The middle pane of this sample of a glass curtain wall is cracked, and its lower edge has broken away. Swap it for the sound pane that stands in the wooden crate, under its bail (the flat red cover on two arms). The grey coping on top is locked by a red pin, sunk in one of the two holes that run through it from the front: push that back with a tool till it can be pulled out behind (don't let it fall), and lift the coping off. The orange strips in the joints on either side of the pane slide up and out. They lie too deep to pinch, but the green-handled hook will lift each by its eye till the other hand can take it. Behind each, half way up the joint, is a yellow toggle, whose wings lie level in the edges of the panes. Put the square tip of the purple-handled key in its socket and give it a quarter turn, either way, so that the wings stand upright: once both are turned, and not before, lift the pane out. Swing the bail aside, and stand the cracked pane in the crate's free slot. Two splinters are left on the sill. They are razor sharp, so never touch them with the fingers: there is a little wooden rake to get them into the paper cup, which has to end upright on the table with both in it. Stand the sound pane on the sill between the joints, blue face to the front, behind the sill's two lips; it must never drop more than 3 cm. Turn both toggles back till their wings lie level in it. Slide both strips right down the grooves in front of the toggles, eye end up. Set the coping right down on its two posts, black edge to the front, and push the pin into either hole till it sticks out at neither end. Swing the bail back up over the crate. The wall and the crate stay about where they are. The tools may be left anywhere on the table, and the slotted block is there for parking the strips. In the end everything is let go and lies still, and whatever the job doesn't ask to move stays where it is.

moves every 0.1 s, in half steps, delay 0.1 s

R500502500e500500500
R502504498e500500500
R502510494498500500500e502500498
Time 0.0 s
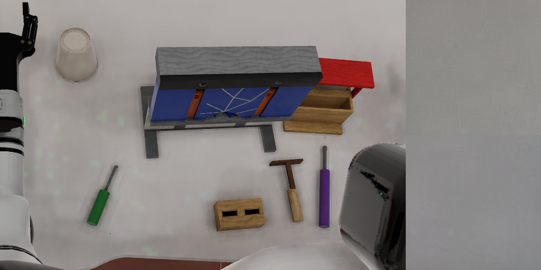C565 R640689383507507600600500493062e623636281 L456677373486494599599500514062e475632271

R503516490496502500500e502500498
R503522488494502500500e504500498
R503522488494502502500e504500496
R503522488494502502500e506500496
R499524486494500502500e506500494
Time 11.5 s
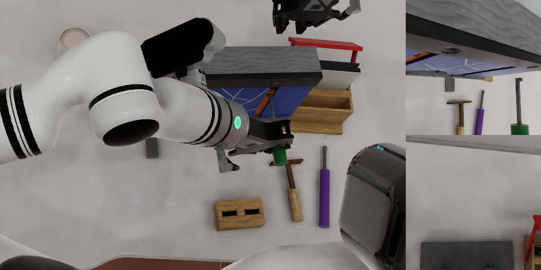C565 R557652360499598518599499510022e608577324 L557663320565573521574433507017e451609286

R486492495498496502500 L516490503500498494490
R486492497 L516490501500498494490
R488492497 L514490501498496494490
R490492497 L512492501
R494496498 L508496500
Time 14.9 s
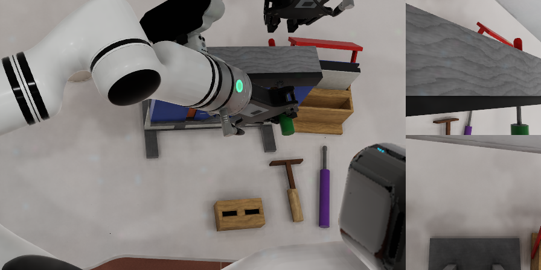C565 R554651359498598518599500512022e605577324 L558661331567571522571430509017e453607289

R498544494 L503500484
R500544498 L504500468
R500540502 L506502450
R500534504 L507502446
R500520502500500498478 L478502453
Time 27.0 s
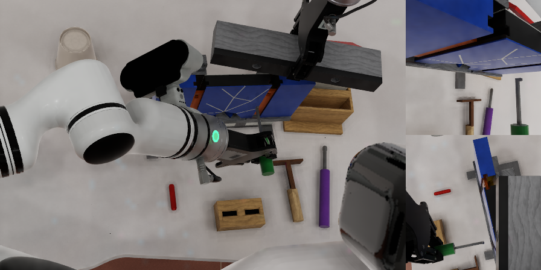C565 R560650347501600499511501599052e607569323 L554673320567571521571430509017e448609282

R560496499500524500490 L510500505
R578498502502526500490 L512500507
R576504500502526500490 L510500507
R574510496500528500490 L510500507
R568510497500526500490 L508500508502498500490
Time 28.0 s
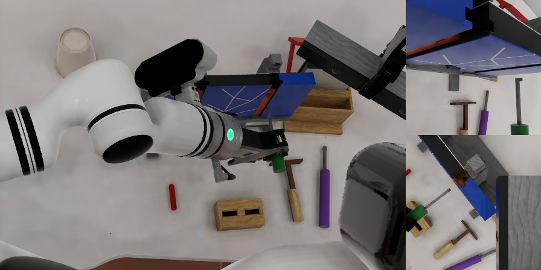C565 R591657344500600499554501584052e637571316 L558673321567571522571430509017e452612283

R564532489500528498490 L504500506
R564532489500526498490 L504500506
R564534489500528500490 L504500506
R563534487500526498490 L502500506
R561536487500528498490 L502500506
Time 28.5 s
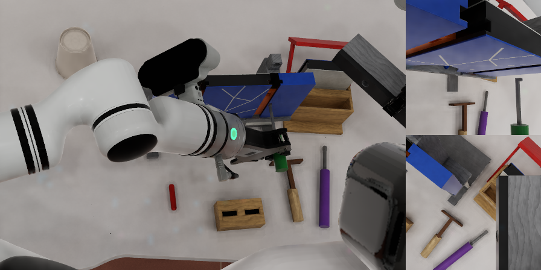C565 R607666342500600499573500568052e648573309 L559673321567571522571430509017e452612284

R559542485500530500490 L500498504
R553538487500526500490
R541546484500526498490
R531558484500530500490
R521552485498524500490
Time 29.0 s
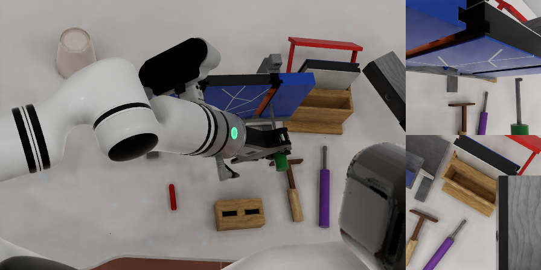C565 R618677339500600500588500547052e654578303 L559673322567571522571430509017e453612284

R509556486500522500490
R499564488500524500490
R499568480498524500490
R495566486500524500490
R493560486500520500490
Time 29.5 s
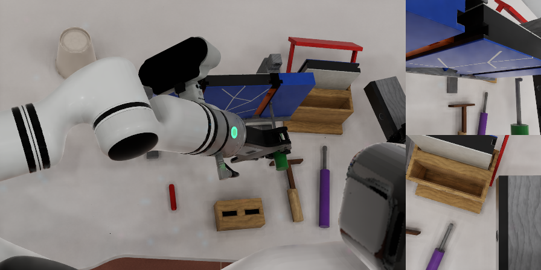C565 R620692336501600500596499526052e655586302 L559673322567571522571430509017e453612284

R491552488500516502490
R494542490500514502490
R498530492498512500490
R498524492498508500490
R498522494500508500490
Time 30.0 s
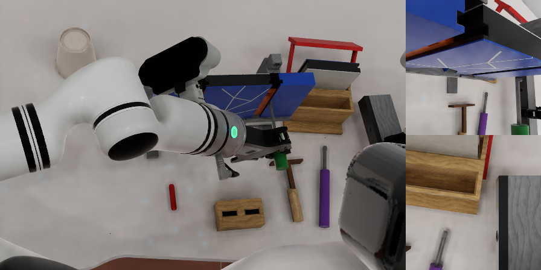C565 R618702334500600499599500515052e654593301 L559673322567571522571430509017e453612284

R500520494500506500490
R500516496500504500490
R500516496500506500490
R498516496500506500490
R498516496500506500490e494504504
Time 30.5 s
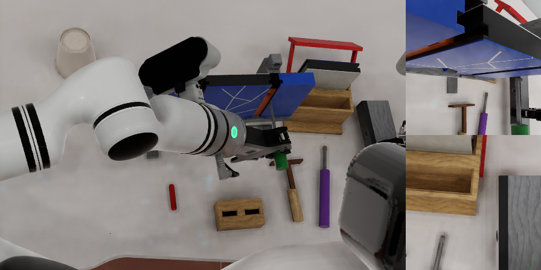C565 R618706333500600500600500509052e653596301 L559673322567571522571430509017e453612284

R500510496
hold
hold
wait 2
R500510500 L498500508
R500522500 L497500516502500500490
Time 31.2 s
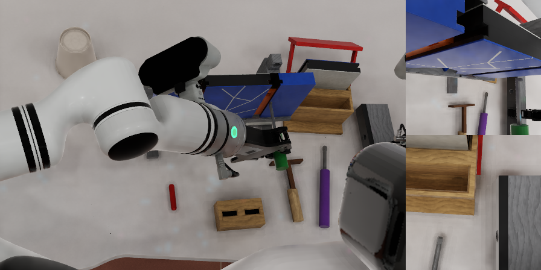C565 R618708333500600500600500508052e653597301 L559673322567571522571430509017e453612284

R500528500 L497500518
R500528498 L499500514
R498518498500500498514 L499500514
R498508498500500498511 L499500512
R498488500500498500510 L498500506
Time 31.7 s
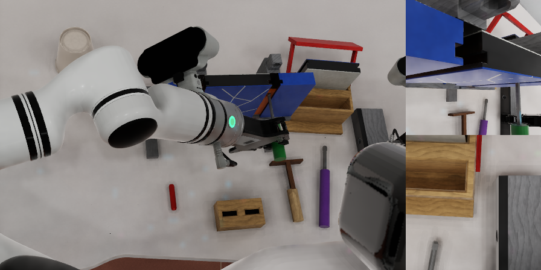C565 R618713333501600500600499507059e651599302 L559673326567571523571430508017e453610286

R502476500
R502472502
R502484500
R502488500
R502486500
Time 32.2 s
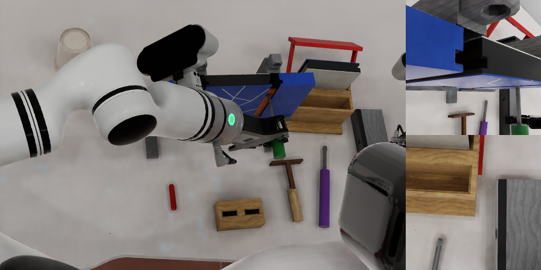C565 R618708333500600500600500508061e652596302 L559673326567570523571430508017e453610286

R500484500
R500484500
R502484500
R502486500
R500494500
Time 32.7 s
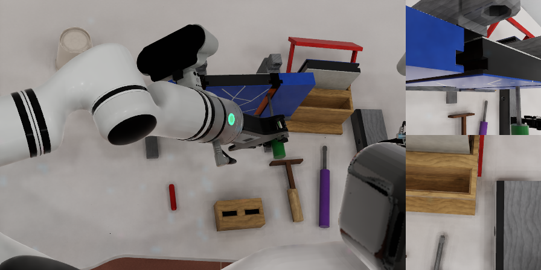C565 R618705333501600500600500508061e653594302 L559673326567570523571430508017e453610286

hold
hold
hold
R482484501500500500471 L500502506
R464468504500500500471 L498502510
R448456509500498500481 L500492506
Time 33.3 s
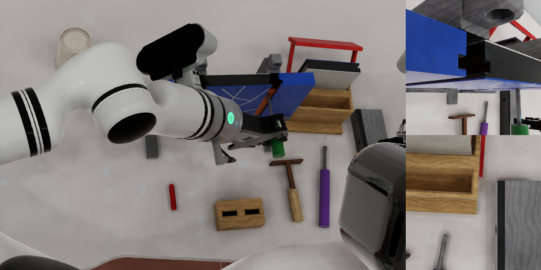C565 R615701333500600500600500507036e652593303 L558674327567570523571430508017e453610287

R448452507 L502484500
R442450507 L502480500
R464472504 L500488500
R464472504 L500486498
R456460500 L500480496
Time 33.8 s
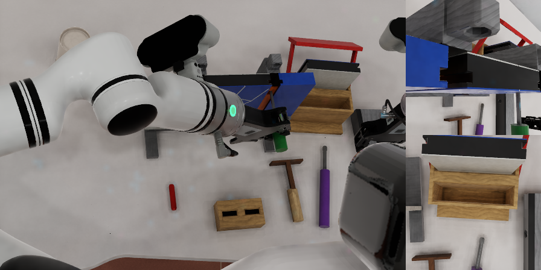C565 R604692334502600499600498507033e647589309 L558670328567570523571430509017e452608288

R438450505 L500474500
R464470504 L500484500
R464472504 L500484498
R456462502 L500480498
R440452507 L500474500
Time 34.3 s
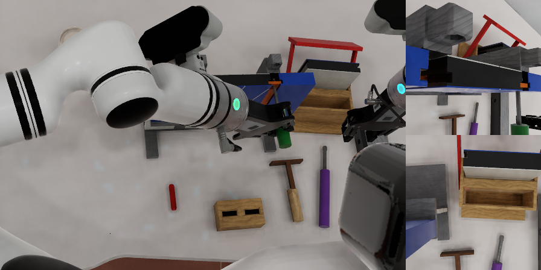C565 R592682336501600499600499507033e640585314 L559665328567570523570430509017e452606289

R464470504 L500484498
R464470504500496500500 L500488498
R456462502 L500484498
R440452507 L500480500
R466472504 L500488498
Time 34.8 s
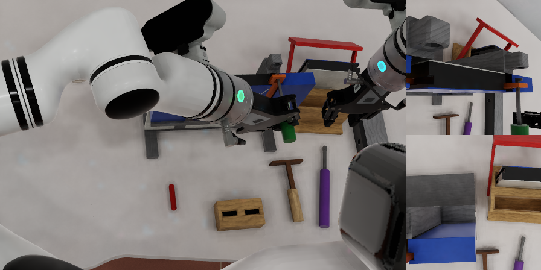C565 R581672337501600499600499508033e631581319 L559660328568570523570430508017e451604290

R464472504
R456462504
R438452509
R464472506
R464474510500496500500
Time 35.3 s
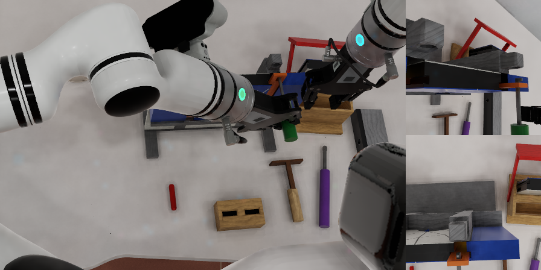C565 R570663338500600500600500509033e621576322 L558660327567570523571430508017e451603291

R455468516
R437460521500496502500
R463476512
R463488516500496500500
R451490524500496500500
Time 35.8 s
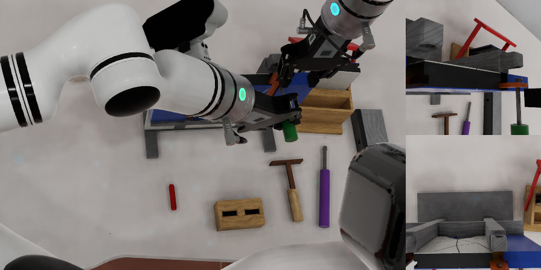C565 R560657343500600499599500511033e611574324 L558660327567570523571430508017e451603291

R461512516
R486536501
R502534498
R502520500
R500510500
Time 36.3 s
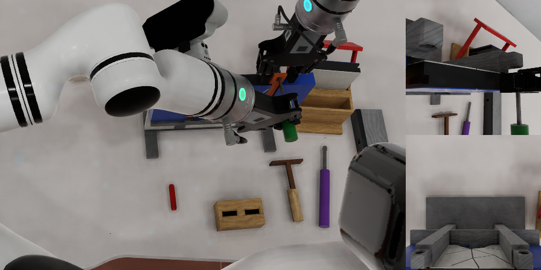C565 R555661345500600499599500512033e605576324 L558660327567570523571430508017e451603291

R502506500
R502504502500498498468
R502502502500498498468
R500502500500500500481
R500500500500500500483
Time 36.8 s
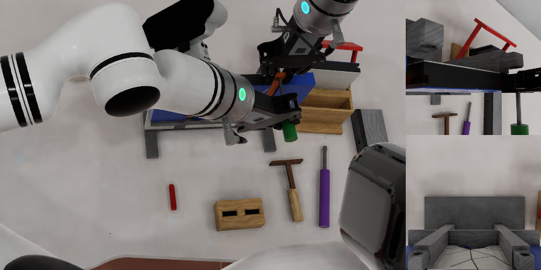C565 R555662345501600499599500513018e605576324 L558660327567570523571430508017e451603291

R500500500500500500483 L500504500
R500500500500500500483 L500510500
R500500500 L500514500
R500500500 L500514500
R500500500 L500508500
R500502500
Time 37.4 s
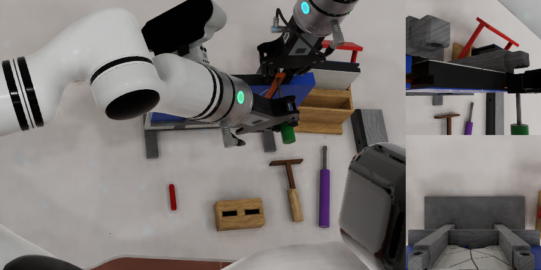C565 R555662345501600499599500513018e605576324 L558662327567570523571430508017e451604290

R500502500 L503502484
R500500502 L505502470
R500476500 L506504450
R500452500 L505504440
R500434502 L478514459
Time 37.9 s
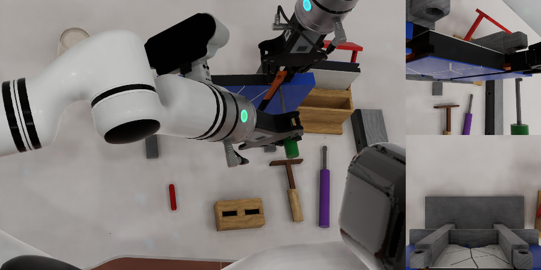C565 R555657345500600499599500513018e605574324 L559662319567570523571430508017e449606286

R502428502 L453522482
R502424502 L438528497
R500452502 L460520498
R501494476 L458518504
R505522446 L452520504
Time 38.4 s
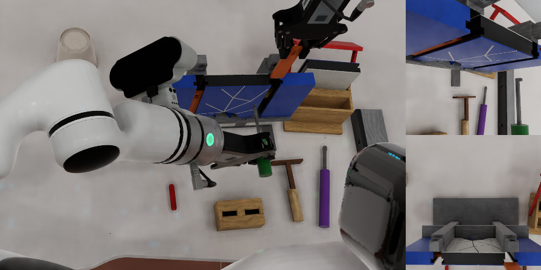C565 R555645343500600499599500512018e605567323 L550666316568570522570429507017e443604278

R506520452 L454522506
R506532464 L464516506
R504550466 L470512503
R506562460 L464516506
R504562458 L470512505
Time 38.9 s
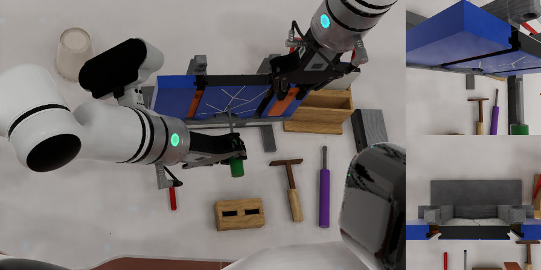C565 R556655332500600499599500512018e609572324 L541670317568570522571430507017e438598275

R504562456 L474512505
R502560456 L478510503
R502560458 L478510503e494482500
R502562458 L480508503e494484500
R502562458 L482506507
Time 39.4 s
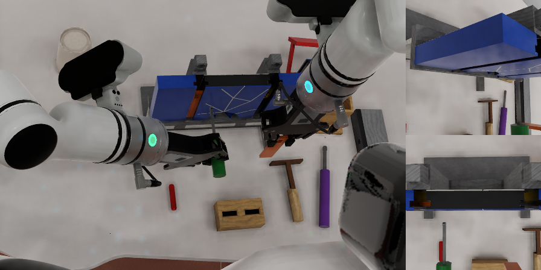C565 R557670321501600499599499512018e610580324 L535672318567570522571430508017e436595274

R502560460 L488506505
R502554466 L490506502
R503544470 L490504502
R501536476 L490504502
R501528482 L492504500
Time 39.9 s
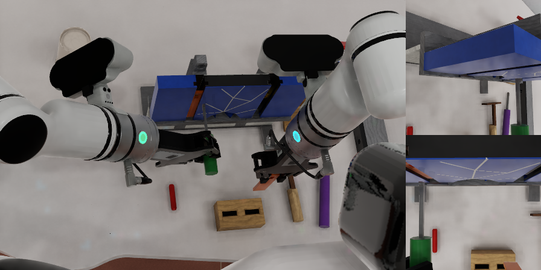C565 R558682314501600499599499512018e610588323 L533673318567570522571430508017e435593273

R499522486 L494504500
R499518488 L496504502
R501516488 L496504502
R502516490 L496502500
R502514492 L496502500
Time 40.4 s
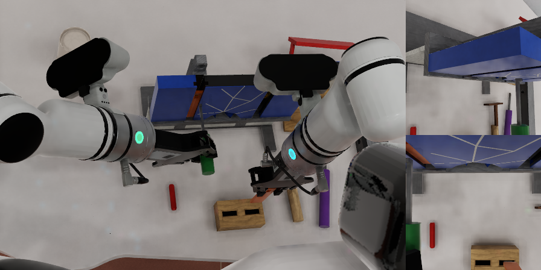C565 R558687311501600499599500513019e609591323 L533673318567570522571430508017e435593273

R500514492 L496502502
R502514492 L496502502
R500508494 L496502502
R500502498 L496502502
L496502500
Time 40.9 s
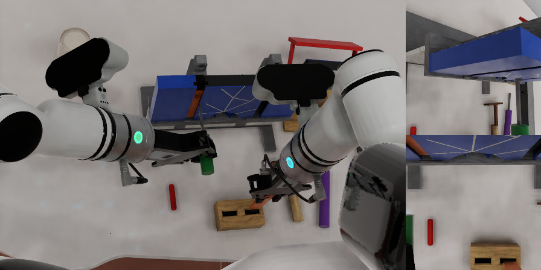C565 R558689310501600499599500513019e609593322 L533673319568570522571430508017e435593273

hold
hold
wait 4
R500508498496500500490 L500500506
R500514498492500500490 L498500510
R502524498494502498490 L501498512
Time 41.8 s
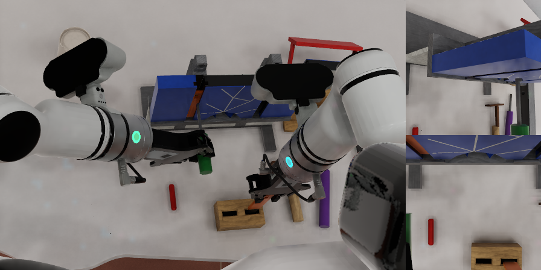C565 R558690310500600497599500513019e609594322 L532673320567570523571430508017e435593273

R502532498 L500498510
R500532496 L500500510
R498530498 L500500510
R498518498500500500514 L502500508
R500506498500500500513 L502500506
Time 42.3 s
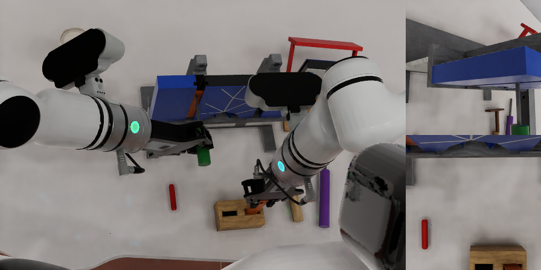C565 R558697310501600496599500512019e609597321 L531673322567570523571430508017e435593274

R500486498500500500510 L502500504
R502476498
R500472502 L502498502
R502484504
R502486502
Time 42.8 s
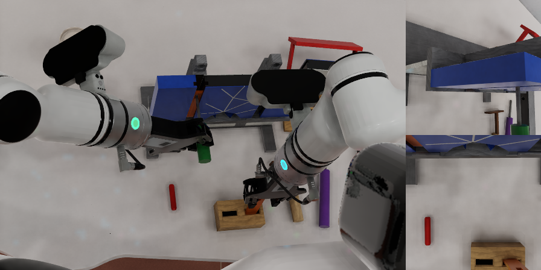C565 R558693309501600496599500513030e609595322 L532673323567570523571430509017e436594274

R502484500
R500484500
R502484502
R502484500
R500486502
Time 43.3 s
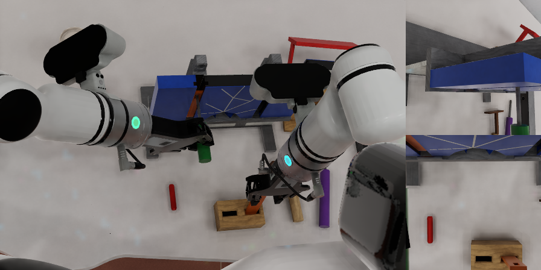C565 R558689309501600496599500513030e609594322 L532673323567570523571430508017e436593274

R500492500
R502496500
hold
hold
hold
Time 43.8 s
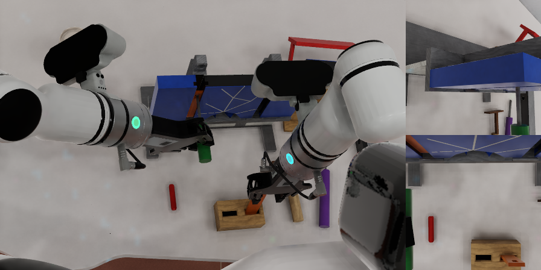C565 R558688309501600496599500512030e609591322 L532673323567570523571430508017e436593274

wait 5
R497482518502500502500 L498502504
R494462536506500502500 L496502508498500500490
R492450550508500500500 L498492506
R493448552508500500500 L502484502
R493448554508500502500 L500482500
R498466536 L498488500
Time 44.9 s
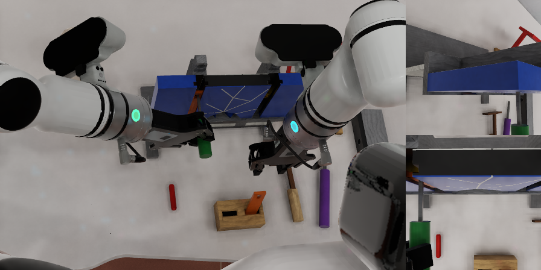C565 R556677320500600501599500513030e609585324 L532671324567571522571430509017e436592275

R498464536506502500500 L498484500
R494454542506500500500 L500478498
R489446555510500502500 L500476500
R496466536506500500500 L498486498
R484468531504500500500 L498484498
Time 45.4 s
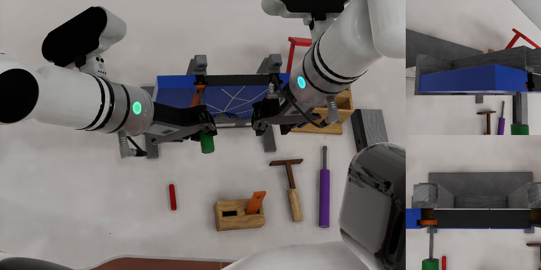C565 R554666330499600507599500513030e608578324 L531667324567571522571430509017e435589276

R468462536504500500500 L500478498
R456454542506500502500 L500474500
R473472523 L498484500
R463482514 L498488500
R445484513 L500486498
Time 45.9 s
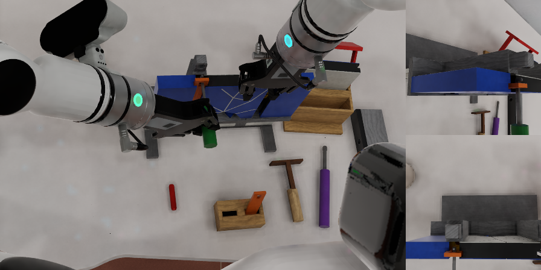C565 R545658338499600510599500512030e599573323 L531662324567571522571430509017e434585276

R427480514 L500480498
R452488506 L498488498
R452496506 L498496500
R441500513
R446500507
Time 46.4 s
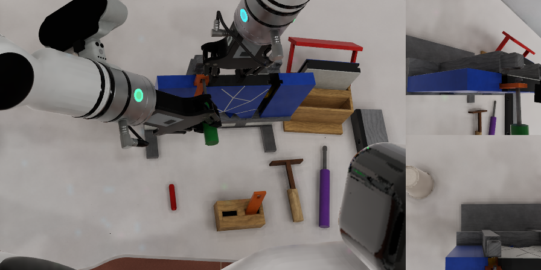C565 R532655342499600510599500512030e588572321 L531660324567571522571430509017e434584276

R474522499
R494542502
R500538504
R502524502
R500512502
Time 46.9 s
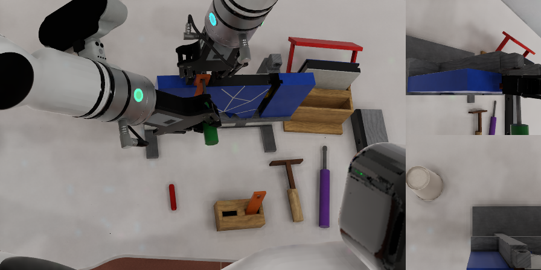C565 R528661342498600509599500512030e582575319 L531660324567571522571430509017e434584276

R502506502
R500504502502500500470
R502504502502500500471
R500502502500498500483
R500502504500500500483
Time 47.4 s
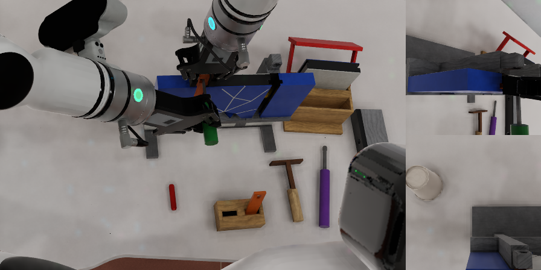C565 R528661342499600510599500513018e582576319 L531660324567571522571430509017e434584276

R500502502500500500483 L500504500
L500508500
L500512500
L500514500
L500510500
